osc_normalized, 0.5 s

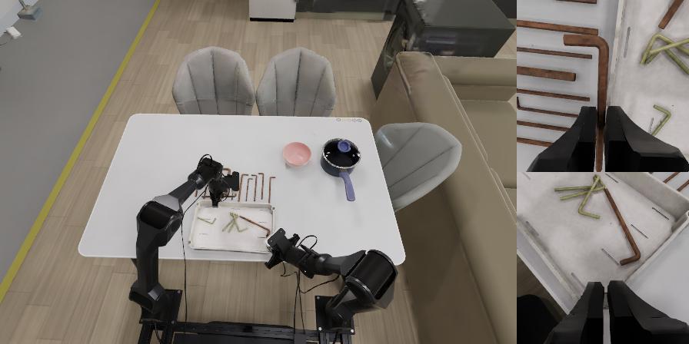R 203 -80 54, 48 50 -72, 72 -69 0, 2. L 392 135 76, 8 1 -100, -100 -3 -8, 6. Camera -140 -42 1045, 56 2 -83, 4 -100 0

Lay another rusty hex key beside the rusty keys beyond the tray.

[0.000, 0.000, 0.000, 0.000, 0.000, 0.000, 0.94, 0.117, 0.179, -0.004, -0.040, -0.003, 0.549, 1.00]
